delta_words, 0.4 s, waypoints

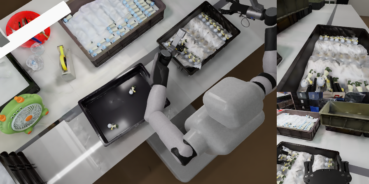R 485 1121 816, -72 43 55, 61 -1 79, 70. L 263 1322 682, 47 59 65, 81 0 -59, 39. Camera 1387, 0 96 26, 100 0 0

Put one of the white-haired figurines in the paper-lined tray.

R left 1 near 1 tipaway 0 L left 1 tipaway 0 open 15
